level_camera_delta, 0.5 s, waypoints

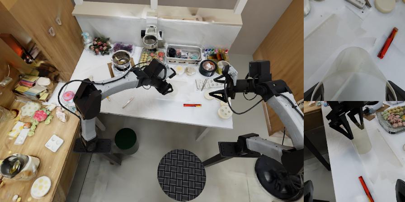R 278 661 414, -81 51 30, 40 12 91, 90. L 73 786 498, 61 76 22, 53 -19 -83, 66. Camera 933, -2 89 46, 100 2 0

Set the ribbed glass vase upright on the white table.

R518507482509496486501 L507539474490501542490
